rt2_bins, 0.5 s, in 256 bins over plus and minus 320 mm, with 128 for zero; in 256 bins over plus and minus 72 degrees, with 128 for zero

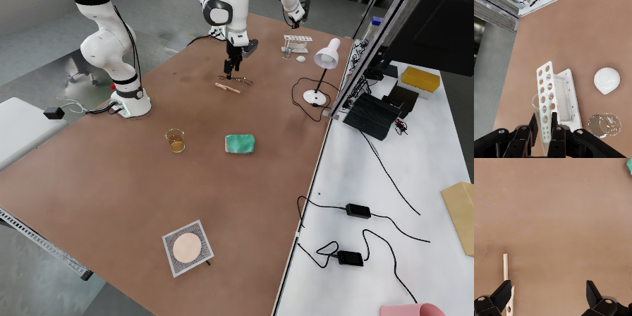R 435 -241 190, 0 0 -100, -2 -100 0, 89. L 571 475 237, 20 72 -66, 21 -69 -69, 20. Camera 825 -1092 760, -20 55 -81, 90 43 7

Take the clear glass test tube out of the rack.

0 128 128 128 128 128 128 1 126 96 109 121 178 69 254
